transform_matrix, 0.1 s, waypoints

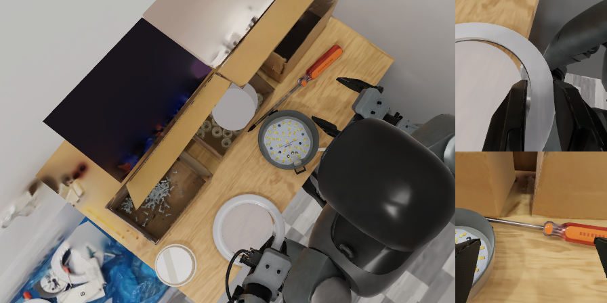R 161 -142 65, 93 16 -34, 16 -99 -2, 82. L 51 115 16, 25 -79 -56, -96 -30 0, 18. Camera 133 164 1010, 11 -11 -99, -73 -69 0
right matrix: 0.337 0.163 0.927 0.161 0.038 -0.986 0.159 -0.142 0.941 -0.018 -0.339 0.065; gripper: 0.082
left matrix: 0.165 -0.955 0.245 0.051 -0.531 -0.296 -0.794 0.115 0.831 0.001 -0.556 0.016; gripper: 0.018

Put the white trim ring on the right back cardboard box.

left matrix: 0.159 -0.958 0.238 0.036 -0.527 -0.286 -0.800 0.117 0.835 0.002 -0.551 0.014; gripper: 0.000
